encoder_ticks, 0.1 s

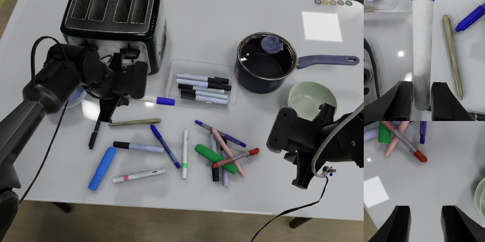R joints 11 79 -70 0 67 -54, 293 -236 183, 24 5 -97, 90 -38 20, 26. L joints -16 119 -100 -5 62 80, 441 136 120, 27 -18 -95, -94 15 -30, 14. Camera 111 -14 692, 42 1 -91, 3 -100 0
2169,2947,1248,2044,2805,1434,26,1862,3401,905,1988,2752,2963,14

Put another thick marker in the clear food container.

2169,2947,1248,2044,2805,1434,27,1826,3436,845,2008,2715,2922,0
